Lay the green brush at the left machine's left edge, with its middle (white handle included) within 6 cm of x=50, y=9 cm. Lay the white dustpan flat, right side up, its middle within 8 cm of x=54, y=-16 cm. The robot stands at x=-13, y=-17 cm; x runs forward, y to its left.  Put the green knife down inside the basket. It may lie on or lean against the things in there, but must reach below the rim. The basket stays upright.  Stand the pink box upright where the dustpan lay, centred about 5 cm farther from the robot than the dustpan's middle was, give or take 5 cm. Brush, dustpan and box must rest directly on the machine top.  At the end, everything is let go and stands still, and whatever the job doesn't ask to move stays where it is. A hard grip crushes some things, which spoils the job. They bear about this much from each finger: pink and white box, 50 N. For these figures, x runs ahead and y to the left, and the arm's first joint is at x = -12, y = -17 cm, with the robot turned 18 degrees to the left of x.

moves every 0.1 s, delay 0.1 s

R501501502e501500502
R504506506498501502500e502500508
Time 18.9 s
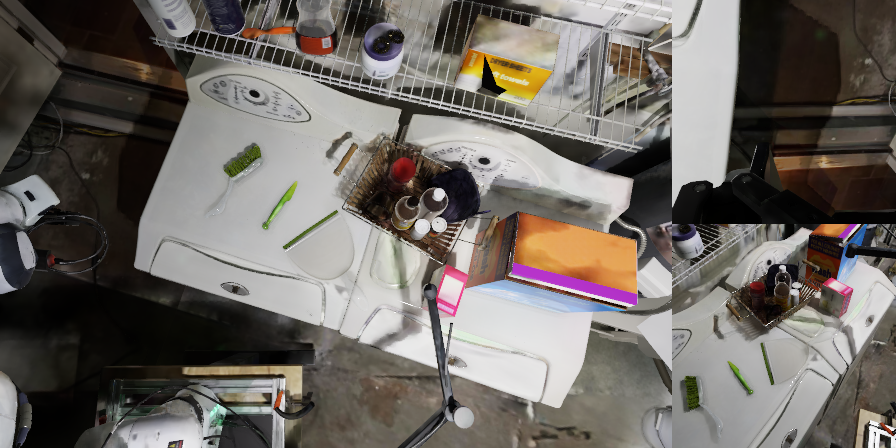C577 R334729307479595523403476509084e388651180

R509513513497502504500e504499517
R514522521495503507500e506499528
R519532529493504509500e507500540
R525543536492505509500e505502550
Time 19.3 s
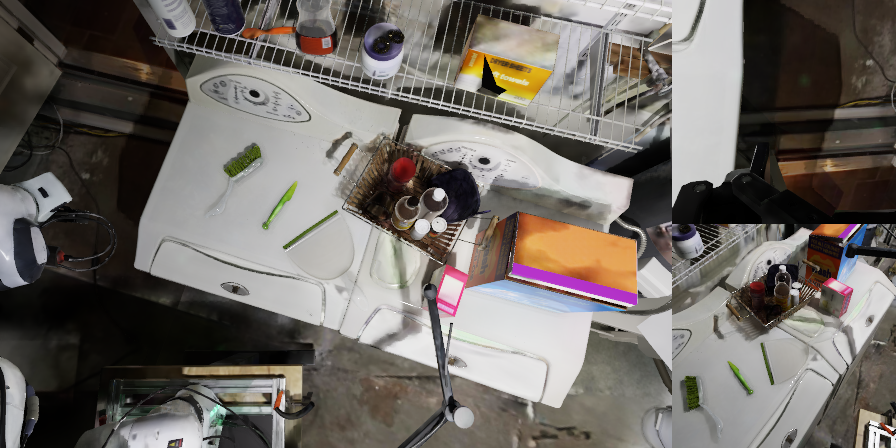C577 R338734310476595520405473514084e390651185

R532554542491507508500e501505558
R538563546491508507500e496509564
R546570548492510504500e490513567
R555574547493510501500e484517567
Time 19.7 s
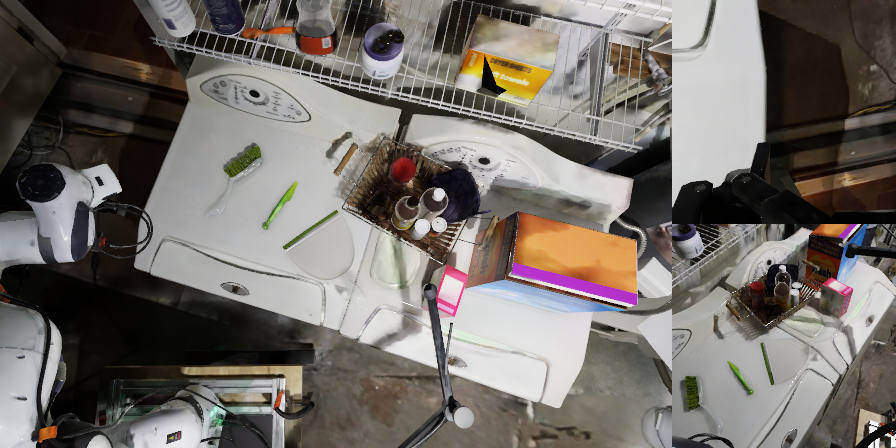C577 R352752320471595513409468526084e390652199

R564574545494511497500e477521565
R572569543497511493500e470524560
R578559542500510488500e464527553
R582546540502509485500e459528546
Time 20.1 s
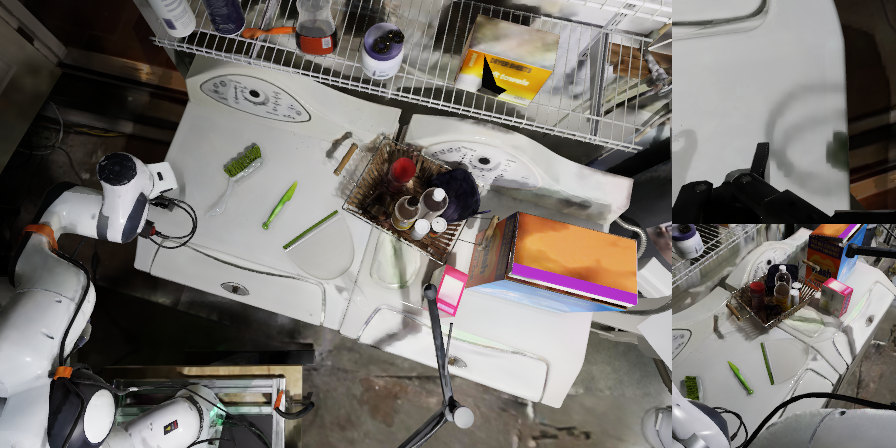C577 R375775330477597510412475540084e385658216

R583531538504508482500e457529539
R581515537506506481500e456528532
R575500536507504481500e457527525
R565489533508502481500e460525519
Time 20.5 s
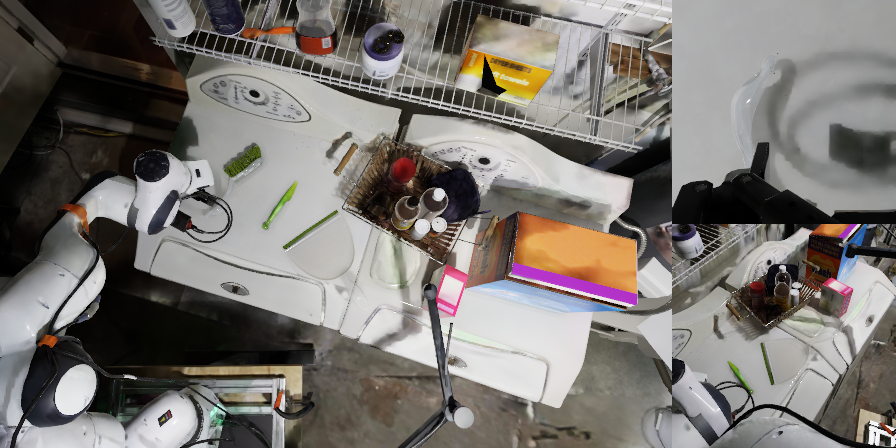C577 R400783337495599515413489548084e375664225

R554482530508501483500e464522514
R541480525507500486500e469519510
R527484519505500490500e477515507
R515489514504499493500e484511505
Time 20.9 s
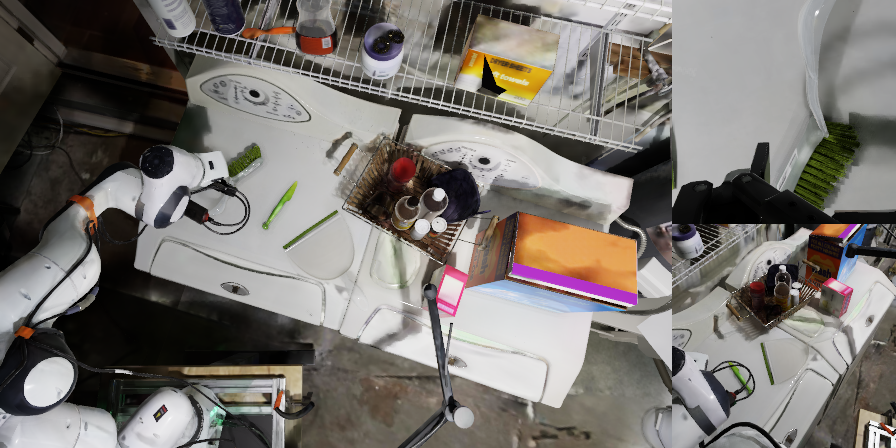C577 R415778343509597520413498549084e367669228

R507494510502499496500
R503496507502499498500
R502496506
R502496506
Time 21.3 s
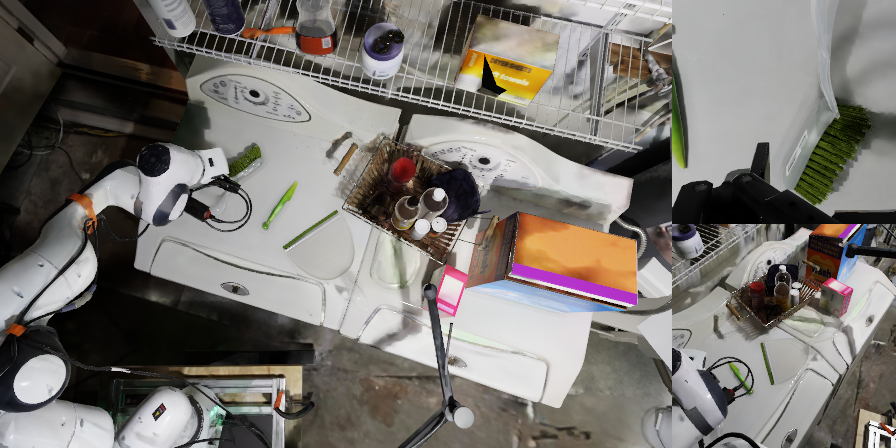C577 R416778344512597521413500549084e365670229

R502495506
R501496505
R501498503
hold
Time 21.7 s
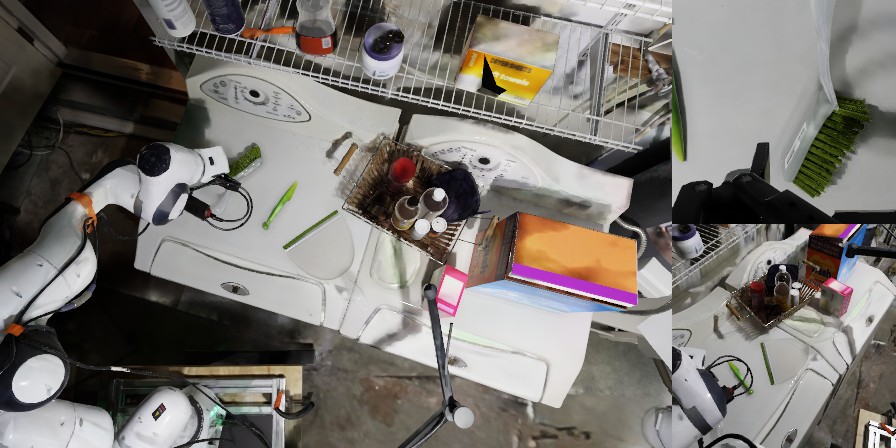C577 R416777345512597523413500549084e364671229

hold
hold
hold
hold
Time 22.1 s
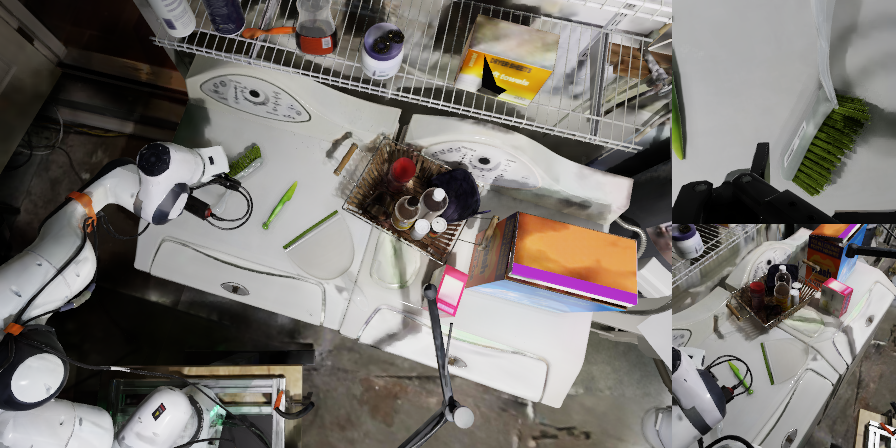C577 R416777346512597523413500549084e364671230

hold
R498512499496494501463
R496524497491489503463
R494538496486484506466
R495547497483481507476
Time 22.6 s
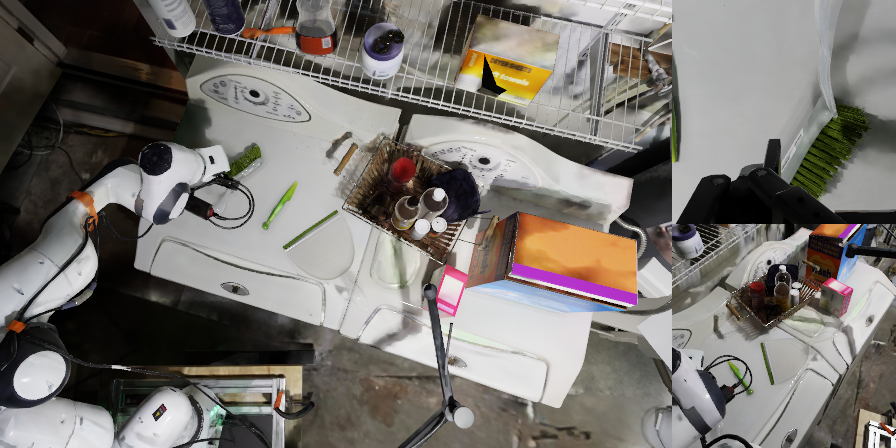C577 R415782344509598518409501540062e365673232

R497545500486486506485
R498541502491491504495
R497538502495495503500
R495536502497497502500
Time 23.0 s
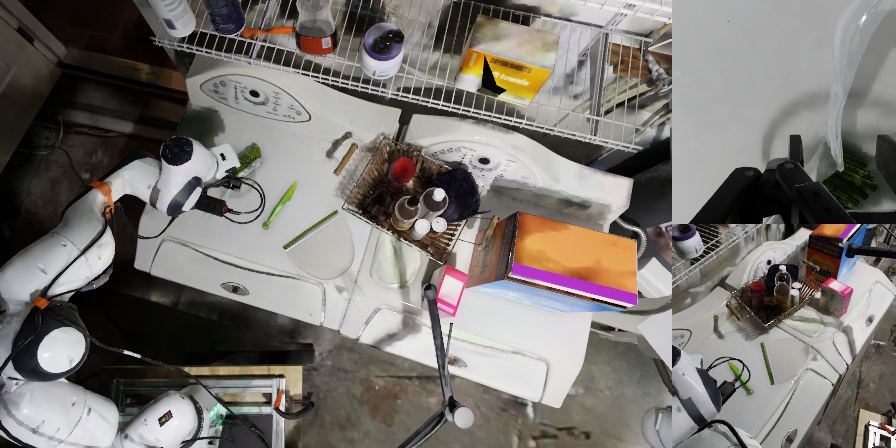C577 R415794344504600508404501529047e367678240

R496531502498499502500
R498526503
R500517504
R500509504
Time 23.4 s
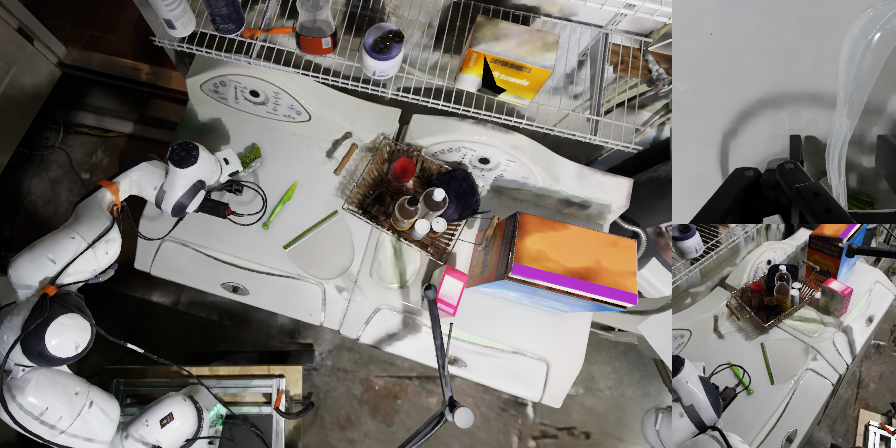C577 R414803343503600506404501528047e366682243

R500503504
R499500504
R499500504
R499500503
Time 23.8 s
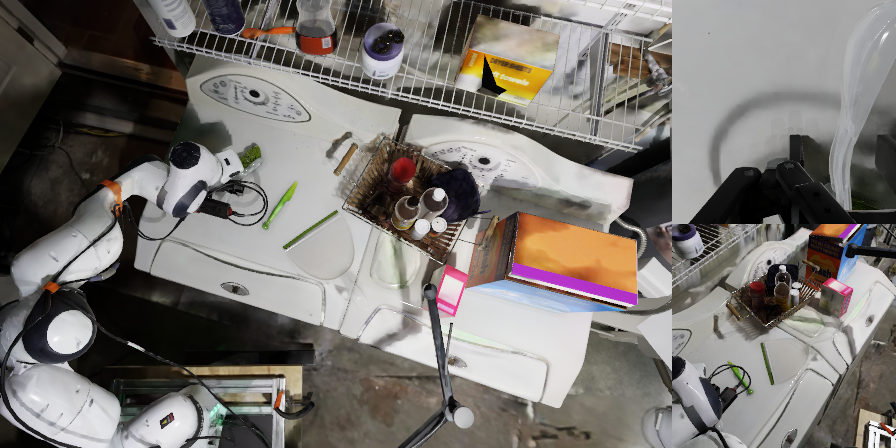C577 R414804343503600506404501528047e367684244

R499500502
hold
hold
hold
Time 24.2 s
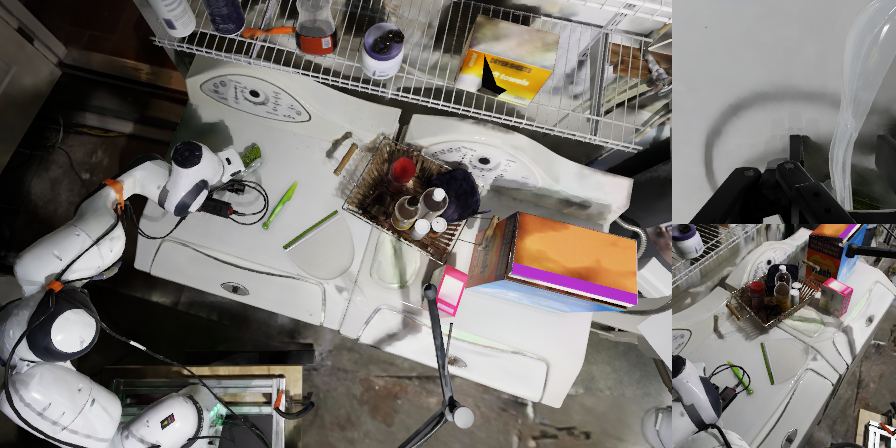C577 R414804344502600506404500528047e367684244

R499499499
R499499499
R499498499
R499498499
R500499499
R500499498
R500500498
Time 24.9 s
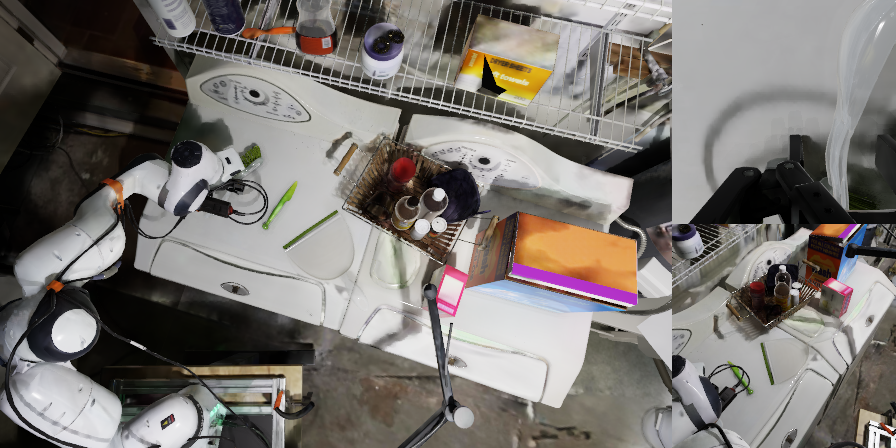C577 R414804345502600507404500528047e368683244

R500500498
R500501498
R500501498
R501500498
R501500498
R501500498
R500500498
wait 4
R500500500500500500460
R500500500500500500460
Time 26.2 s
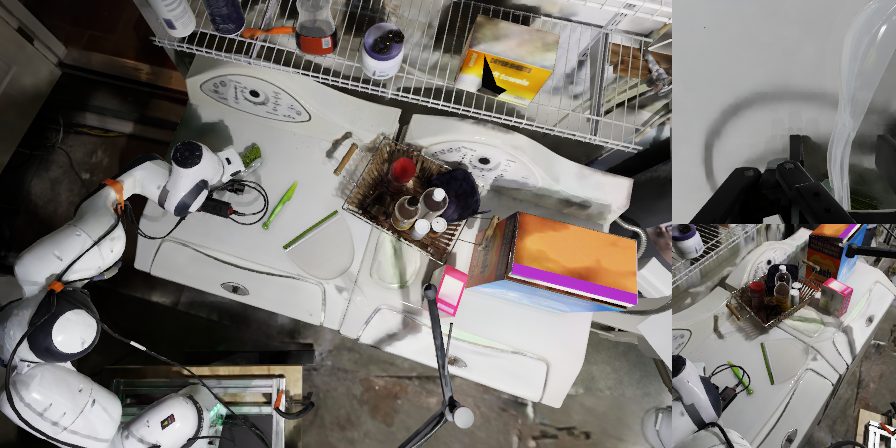C577 R414804344502600507404500528044e368683244

R500500500500500499460
R500500500500500499465
R500500500500500500474
R500500500500500500484
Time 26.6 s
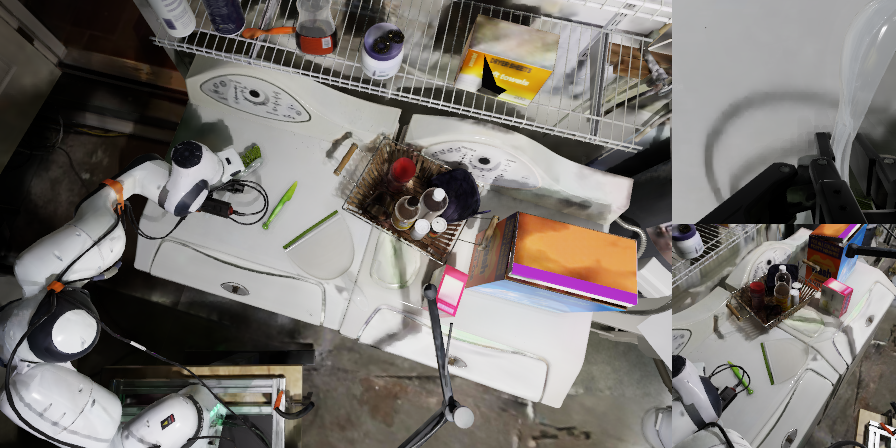C577 R414804344502600506404500528010e368683244

R499500500500500500489
R499500500500500500489
R500500500500500500489
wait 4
R498488500
R496475500
R484463500500498500490
R472456499499496500490
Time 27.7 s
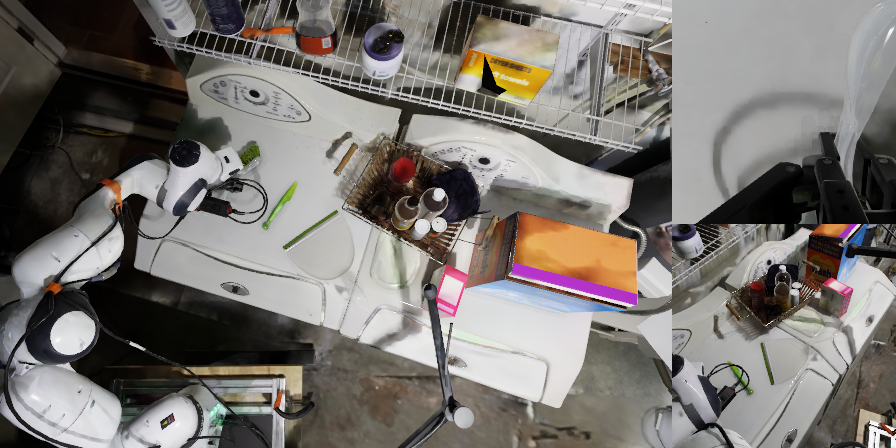C577 R413800345503600507403501526010e367681242

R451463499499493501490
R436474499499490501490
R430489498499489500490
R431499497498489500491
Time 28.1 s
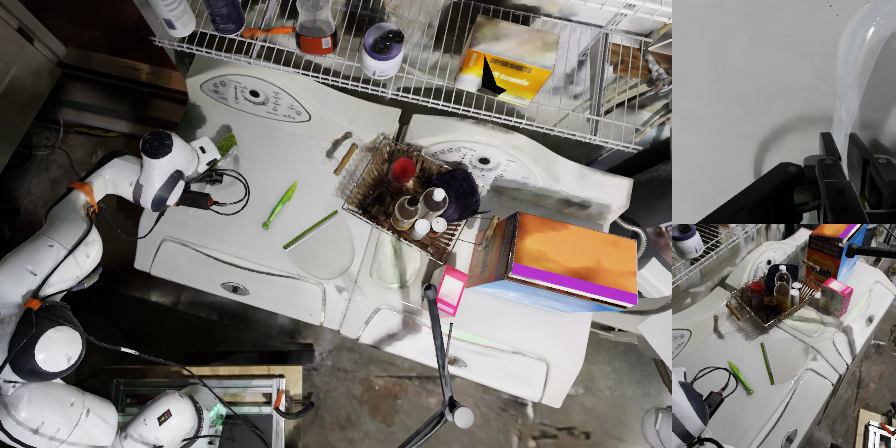C577 R396790346501600508401500515000e364677237

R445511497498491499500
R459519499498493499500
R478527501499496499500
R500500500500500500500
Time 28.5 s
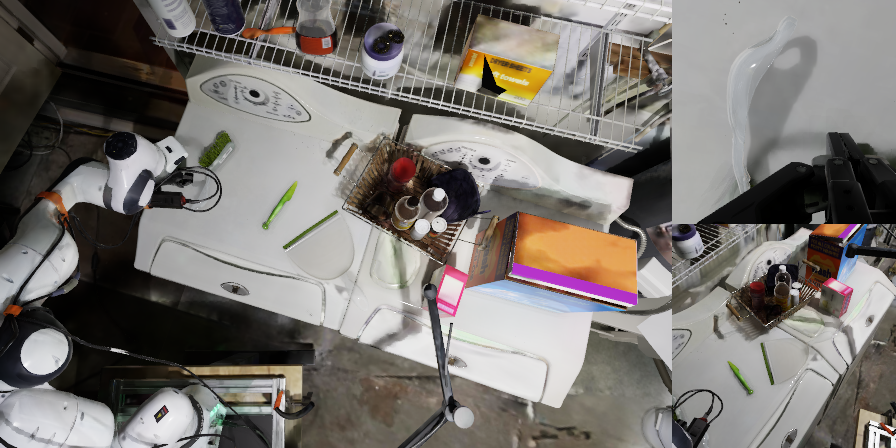C577 R378793344499600507400499504000e360676234

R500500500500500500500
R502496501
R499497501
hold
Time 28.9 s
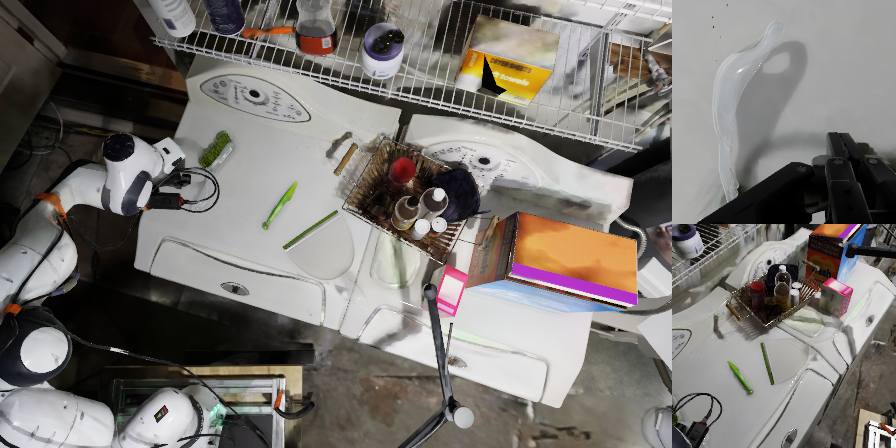C577 R378793344499600507400499504000e360677234

hold
hold
R509491503500500500540
R517483506500500500540
R536487513500501499540
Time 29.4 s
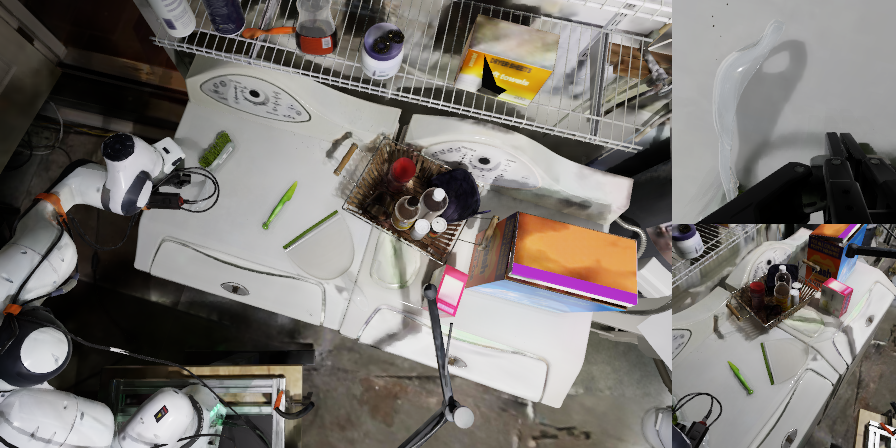C577 R379792345499600507400499505012e361676234

R551493518499501499540
R552507519498500499531
R547518519498499499522
R530530517498499499513
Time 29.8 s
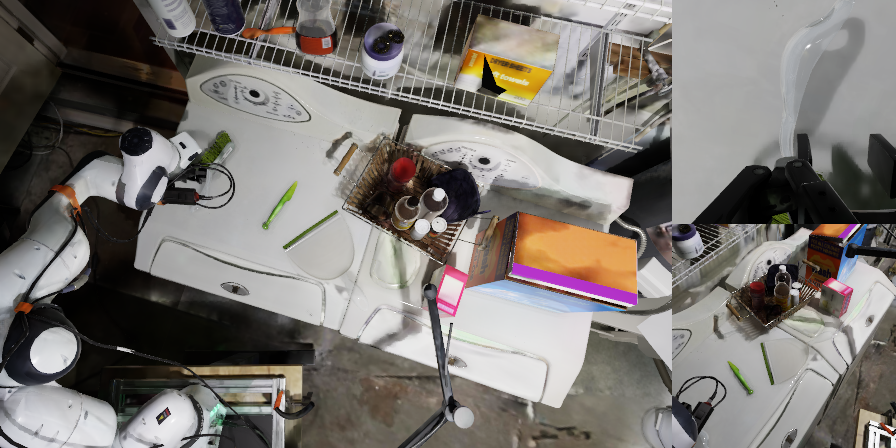C577 R394790348500600508400499507048e364677237

R516539515
R505540513
R501538513
R501527514
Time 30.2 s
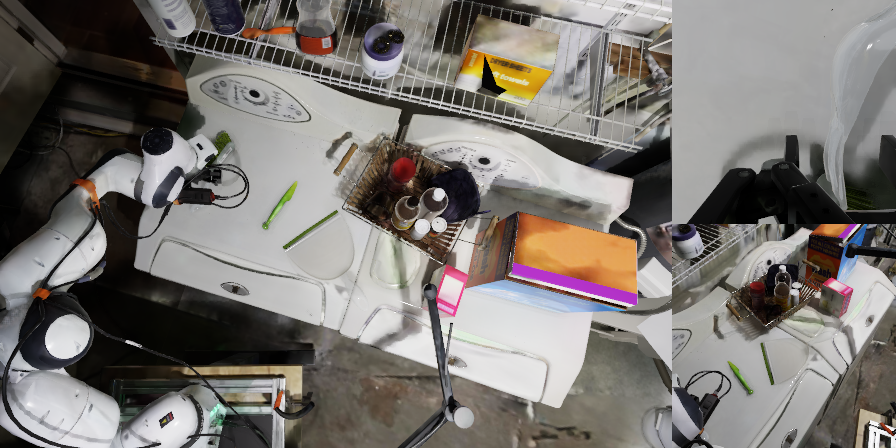C577 R398799348500600505400500507052e366681242

R502517514
R503509514
R503505513
R503505512
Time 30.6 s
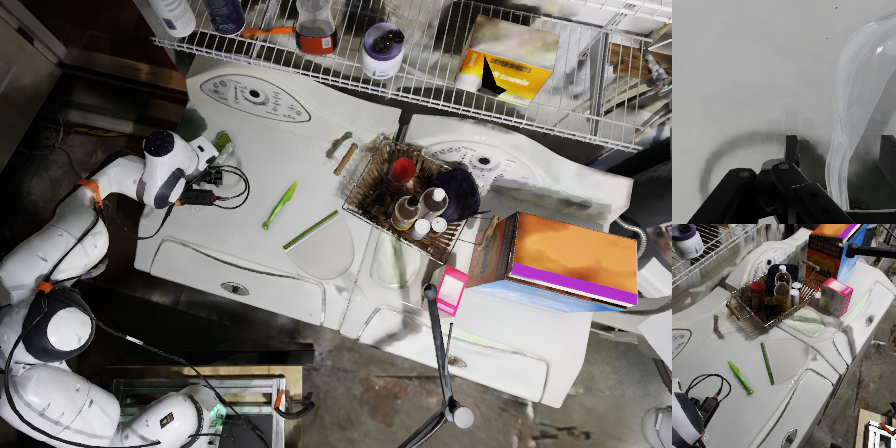C577 R397802349501600505400500506052e365684244

R503506509
R502506506
R501505503
R499502502
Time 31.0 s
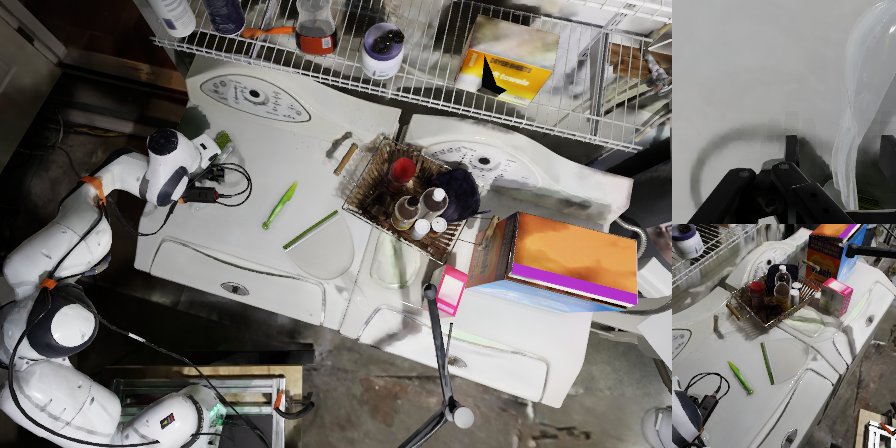C577 R398804351500600506400500506052e365686245

hold
R499498500
R500498499
R500498498
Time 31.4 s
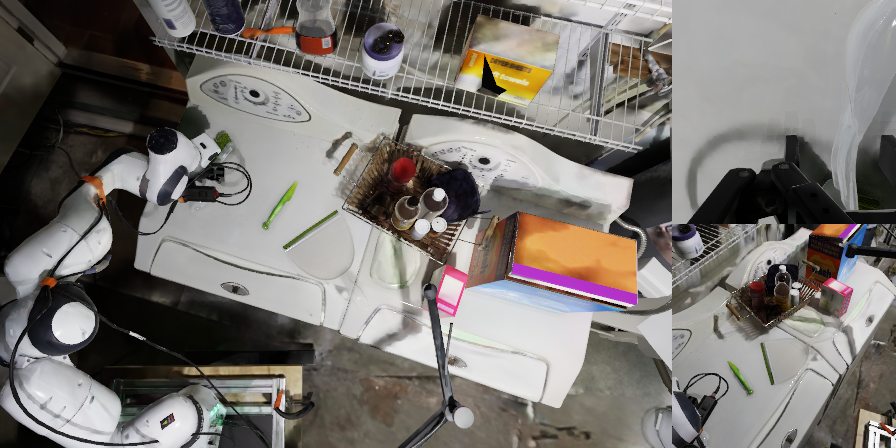C577 R398804352501600506400500505052e365687246

R500498498
R500498498
R500498498
R500498498
R500498498
R500498498
R500498498
R500499498
R500499498
R500500497
R500500497
R500500498
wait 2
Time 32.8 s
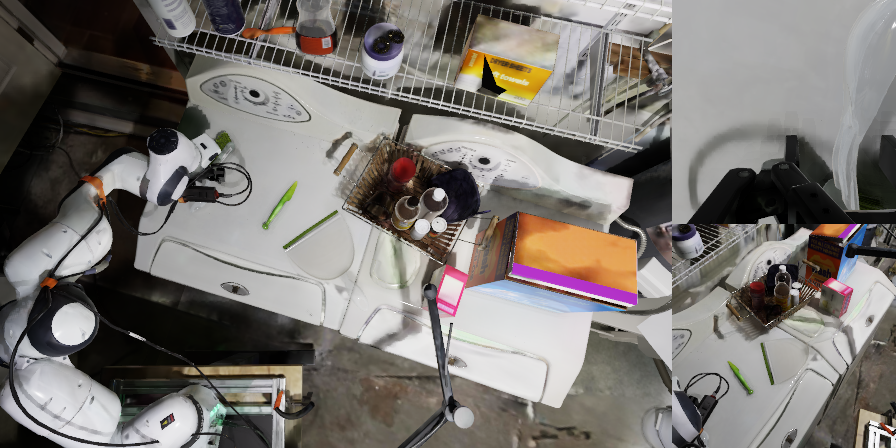C577 R398804352500600506400500506052e365686245

hold
R499500499500500500460
R499500500500500500460
R499500500500500500460
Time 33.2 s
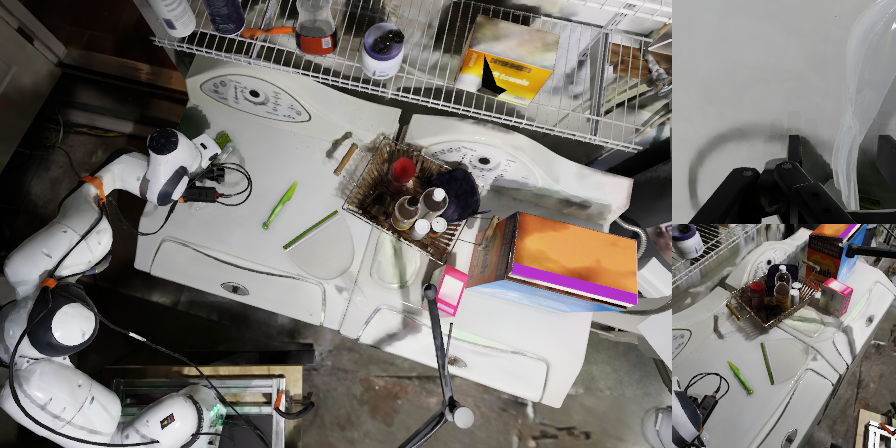C577 R398804352500600506400500506039e365686245

R499500500500500500461
R500500500500500500470
R500500500500500500480
R500500500500500500489
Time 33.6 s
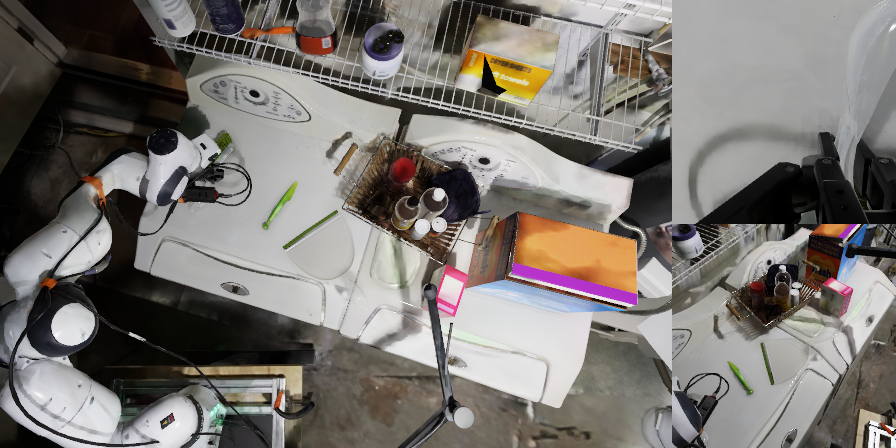C577 R398804352500600506400500506010e365686245

R500500500500500500489
R500500500500500500489
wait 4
R499488500
R498475499
R488463496
R478455491
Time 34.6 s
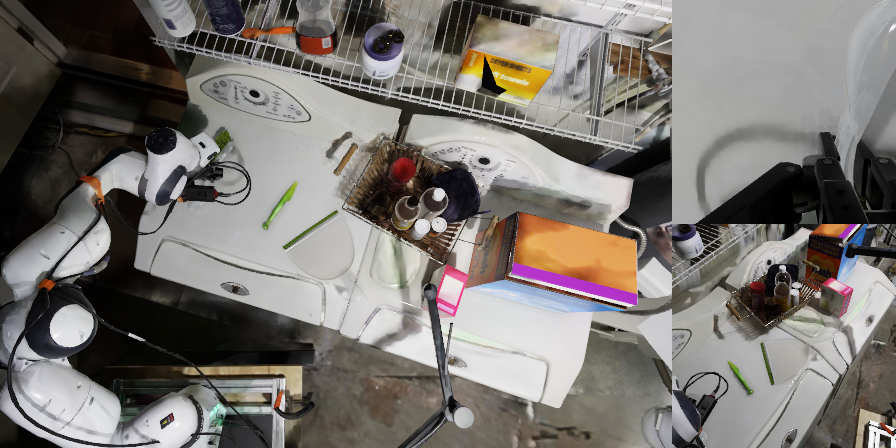C577 R398799353500600508400500505010e364684243

R462465484
R450478479
R454499479
R463515481497501499490
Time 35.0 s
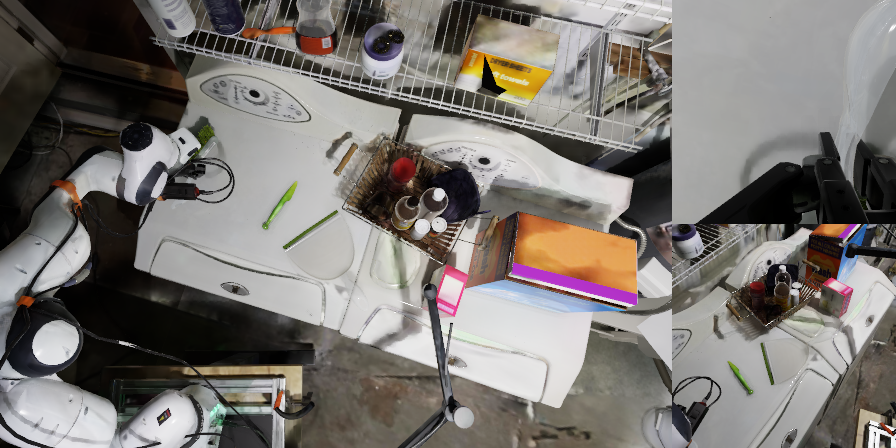C577 R384791349498600508400498504010e362679237

R481526487498501498490
R492532494499501497490
R500532500500502498490
R502530504
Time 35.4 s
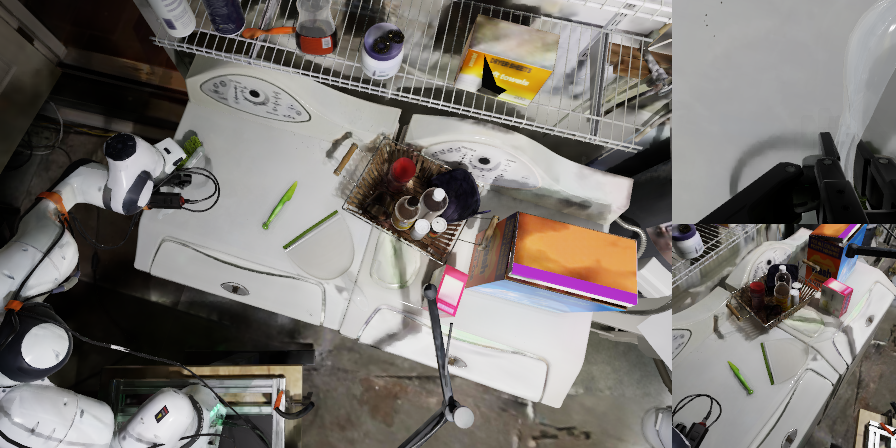C577 R377798344499600506400499504010e359679235

R503522507
R503514508
R503507509
R501504509
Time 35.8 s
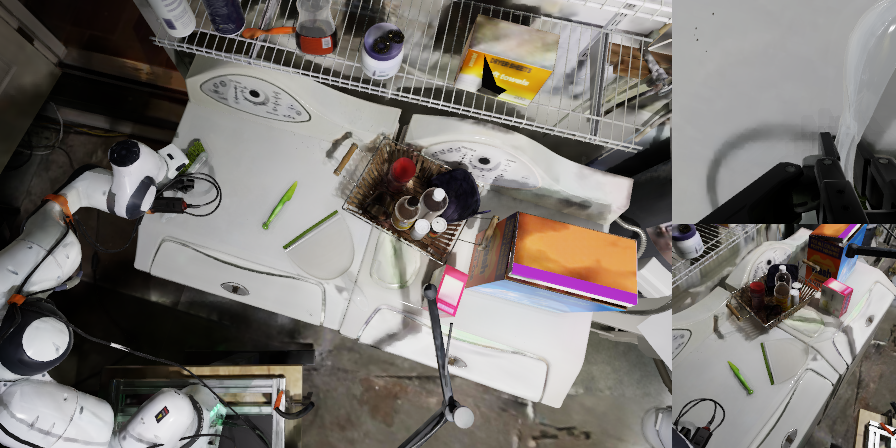C577 R378803344500600505400500505010e358681237

R501503509
R501503508
R501503507
R500502506
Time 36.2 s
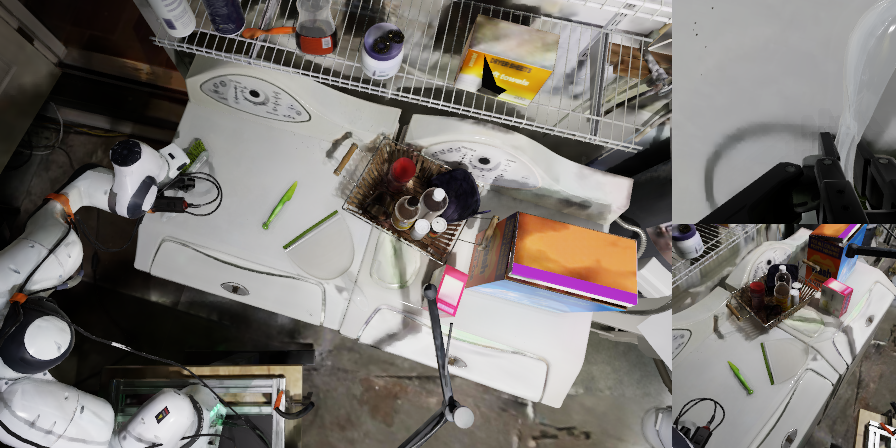C577 R378803345500600506400499505010e358682238

R500502503
hold
hold
hold
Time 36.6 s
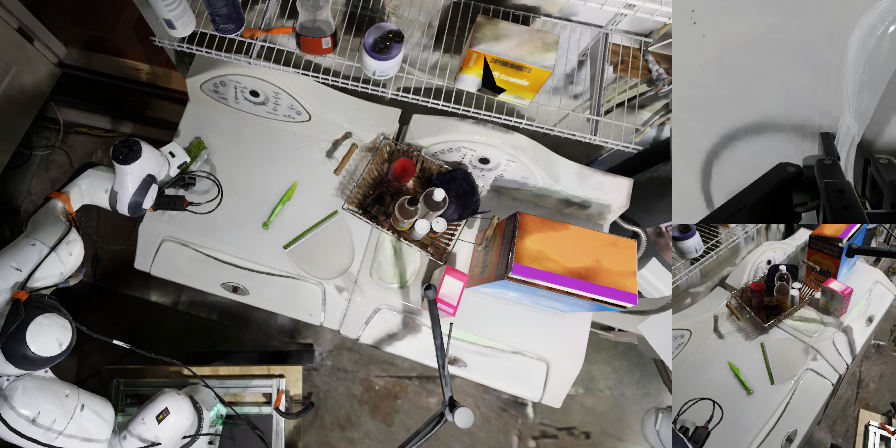C577 R378804346500600506400500505010e358683238

hold
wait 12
R499498499500500500539
R499498499500500500539
R499498499500500500539
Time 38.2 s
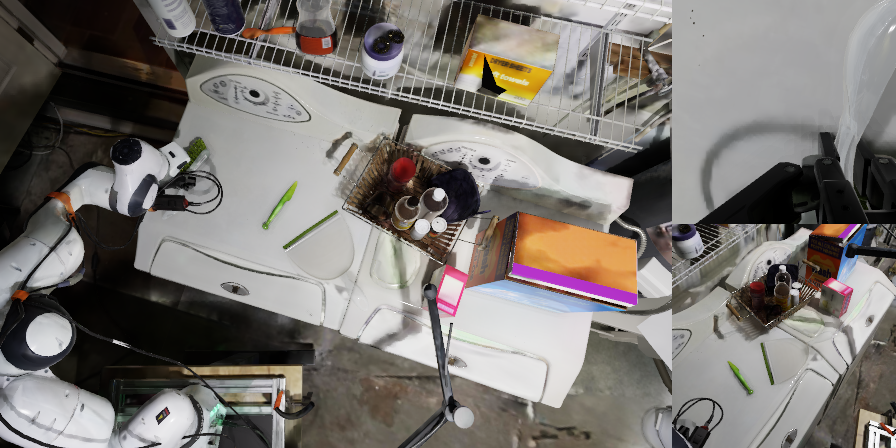C577 R378804346500600507400500505020e358683238

R500498499500500500530
R500485498500500500521
R500473498500500499512
R505457495
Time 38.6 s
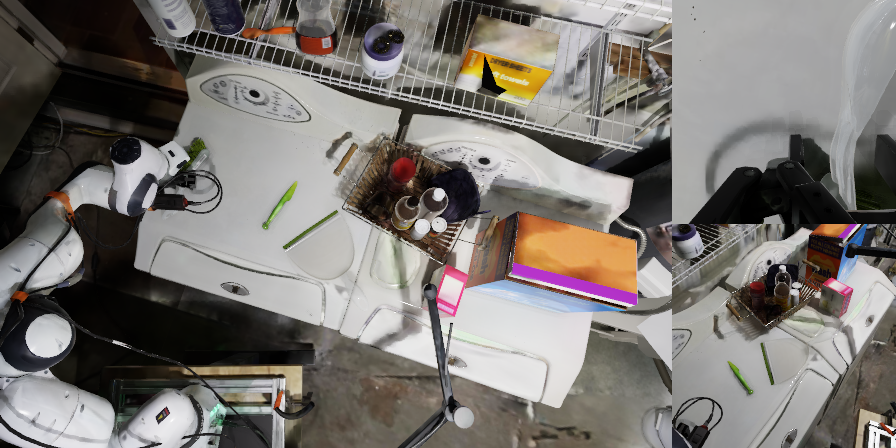C577 R378801347500600507400499506050e358681237

R511447493
R532452486503507498500
R550460479506513498500
R567475471510519496500
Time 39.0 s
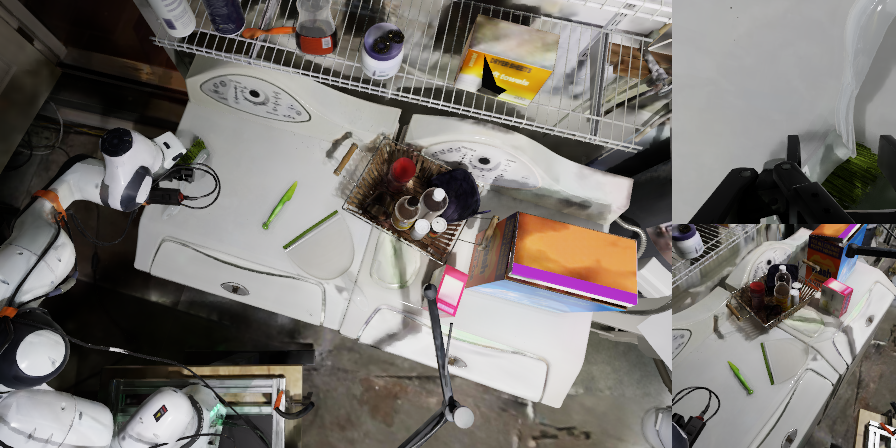C577 R386785346502599510401501512050e360675232

R576485468513522495500
R578494467514522495500
R577499467514522495500
R576502469513520495500
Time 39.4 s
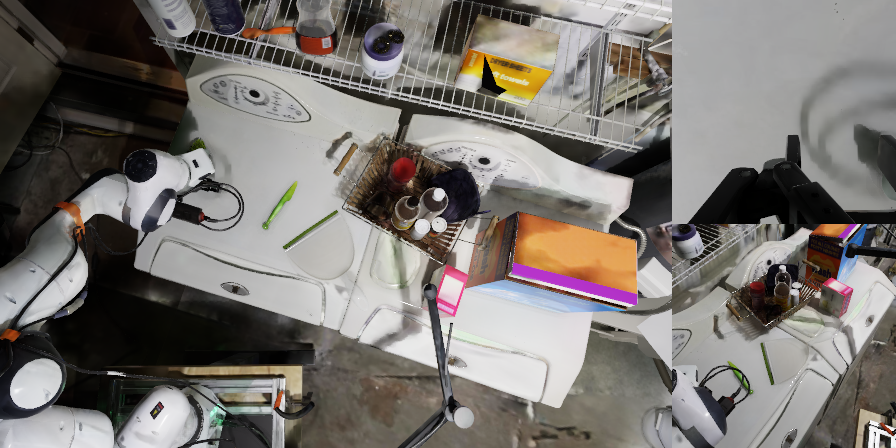C577 R411781338511597522407503536050e365668226

R575503472513519496500
R567503477511516496500
R562503481510513497500
R548502488508509497500
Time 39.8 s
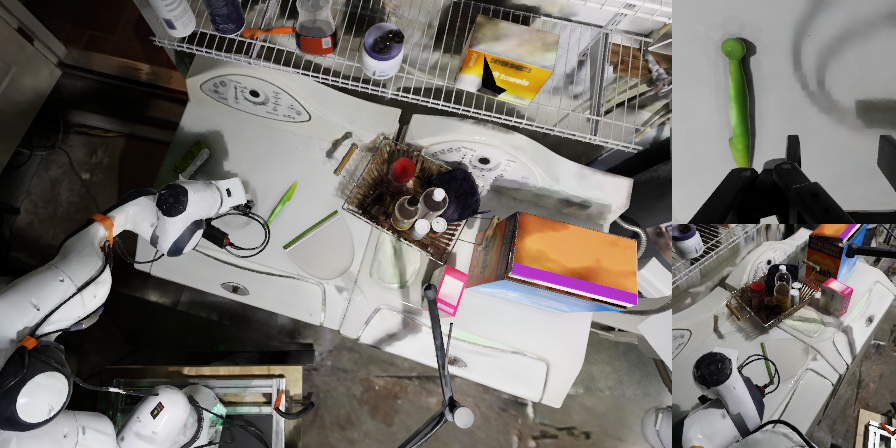C577 R434783329520594528416502554050e369666225

R536501493507505498500
R519499499505501498500
R508497503504498498500
R501496506503497498500
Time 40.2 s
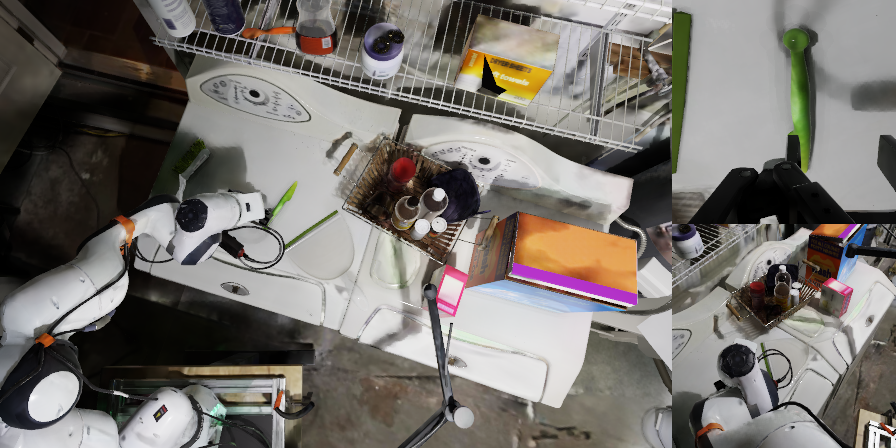C577 R443784326523593530421500561050e372665226

R499497506502496498500
R500497505502496498500
R501496505502496498500
R501497504502497499500
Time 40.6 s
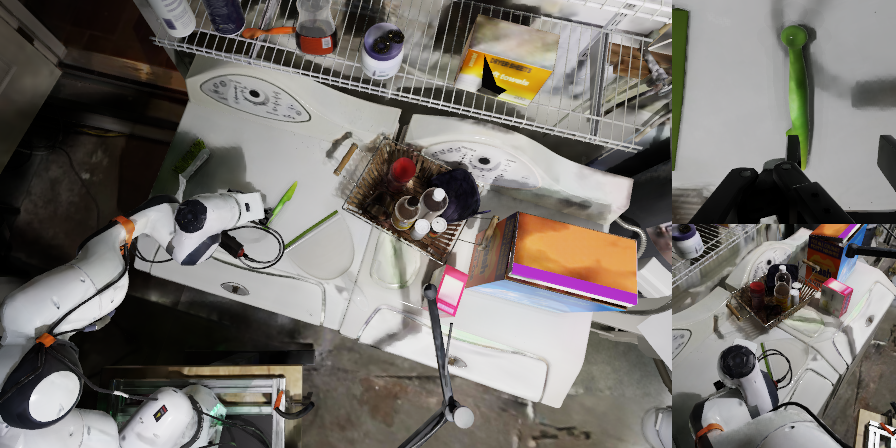C577 R442784327524592532420500560050e373665226

R502498502
hold
hold
hold
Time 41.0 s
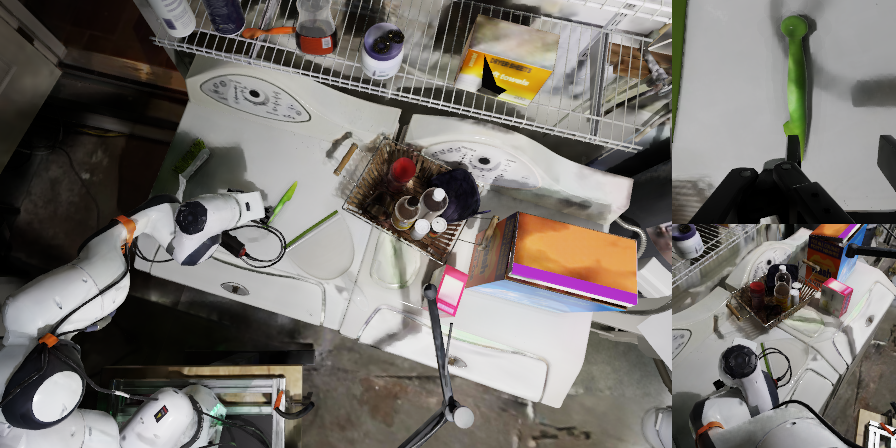C577 R443783327523591533419500558050e373665226

hold
hold
hold
hold
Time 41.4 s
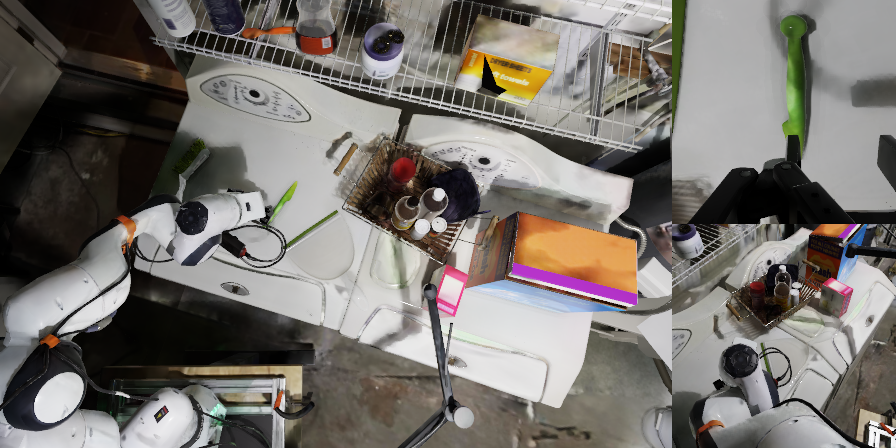C577 R443783327523591533419500558050e375665226

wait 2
R507513500500500499490
R514526501500500499490
R520539502499500499492
R525545504
R524541508
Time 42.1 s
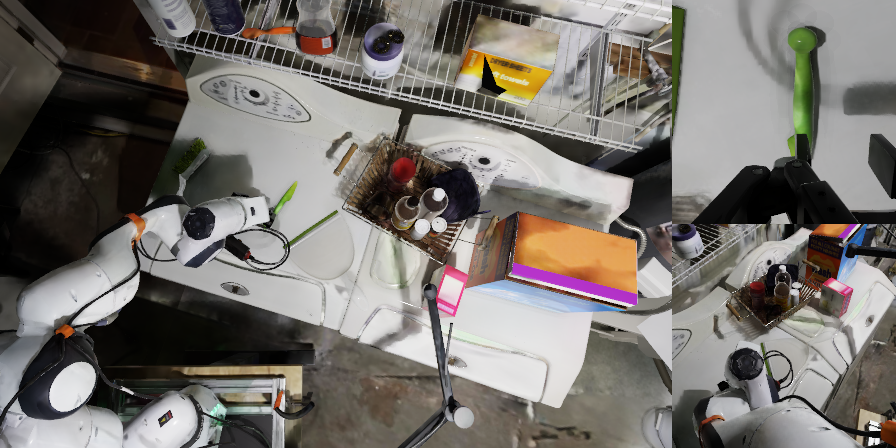C577 R446791326522591534419498558040e378667230

R520538511
R515533514
R512531515
R509523513
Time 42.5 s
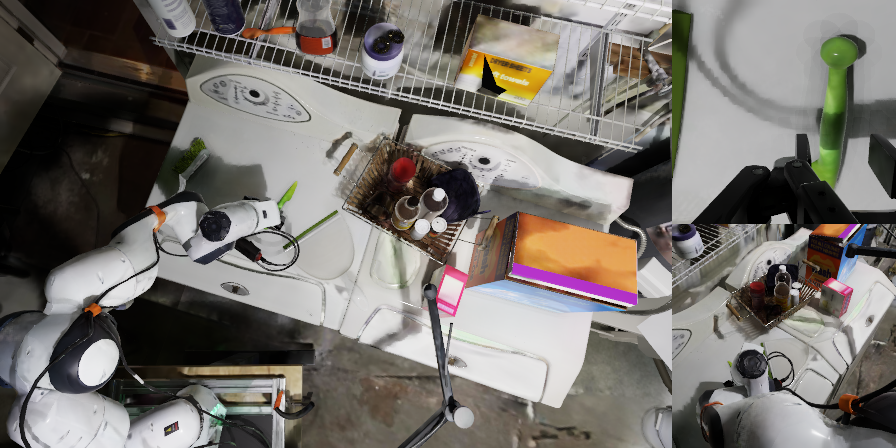C577 R450800328522591534419499558040e382671237

R507517510
R506511507
R504508506
R504507505
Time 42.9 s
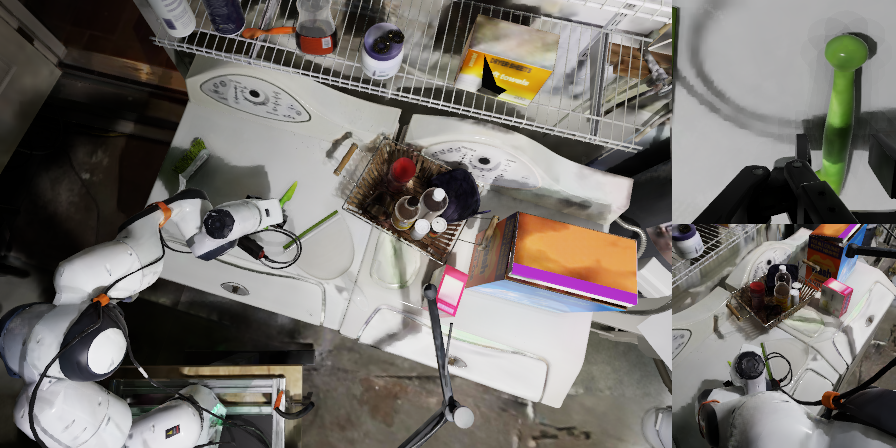C577 R451803329523591533419499558040e383674240

R504507504
R503508503
R503507502
R501504501
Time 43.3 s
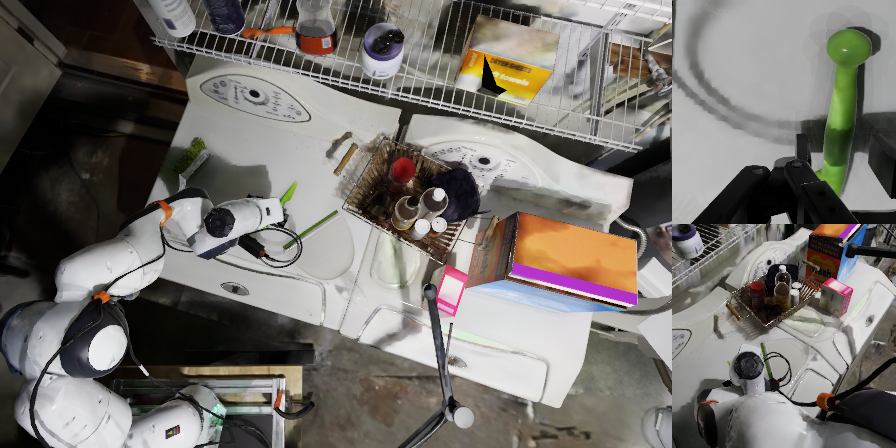C577 R452804330524591533419500558040e383675241

hold
hold
hold
hold
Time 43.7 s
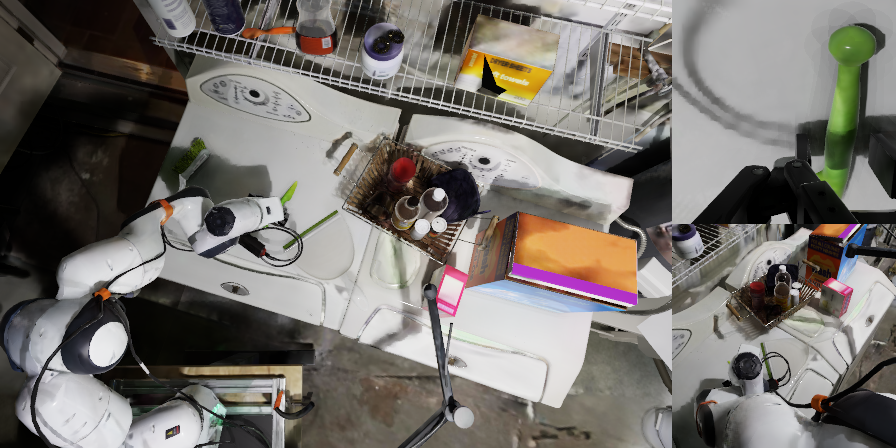C577 R452804331524591533419501558040e382676242

hold
hold
hold
hold
R499500498
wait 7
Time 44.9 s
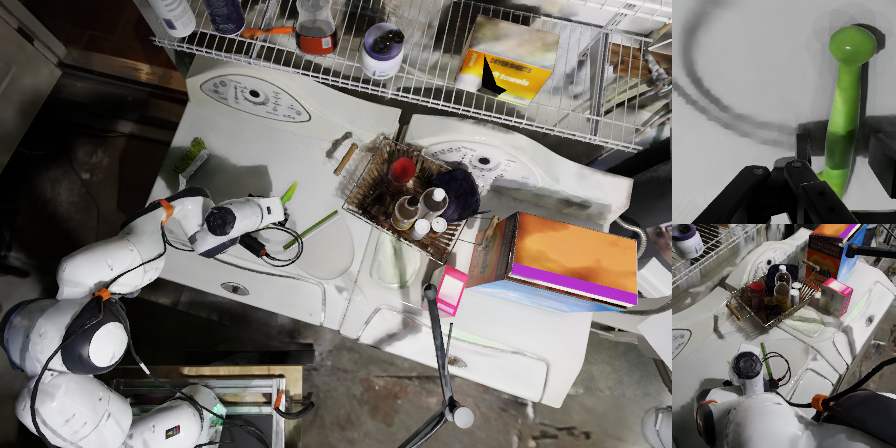C577 R452804330524591533419500558040e382676242

R499500499500499501460
R499500499500499500460
R499501499500500500462
R501501498500500500473
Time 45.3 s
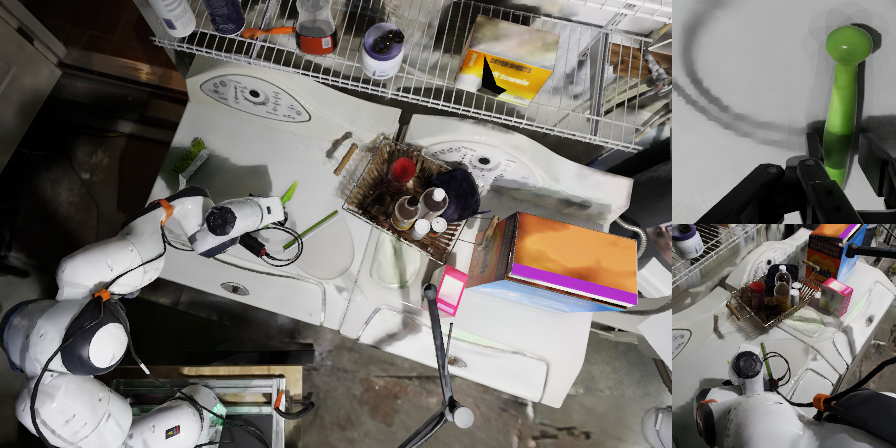C577 R451804331523592533418500558018e383675242

R501502498500500500482
R501502498500500500483
R501502498500500500483
R501502498
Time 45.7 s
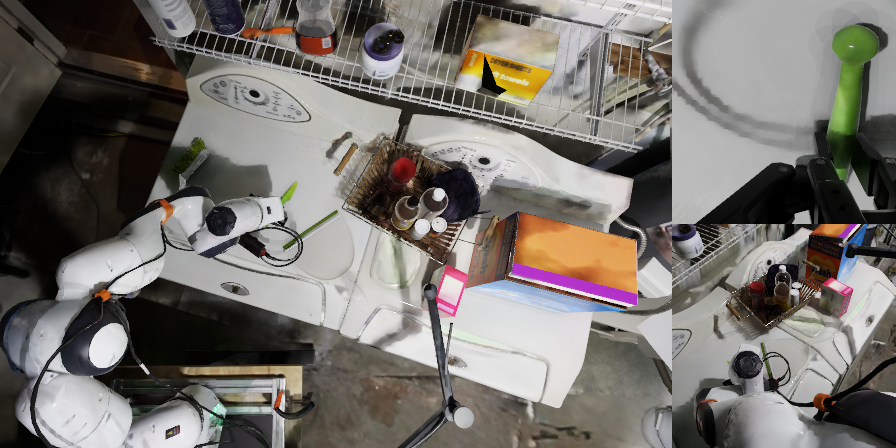C577 R452804331523592533419500558017e383675242

R501502498
R501502498
R500502499
R501487499
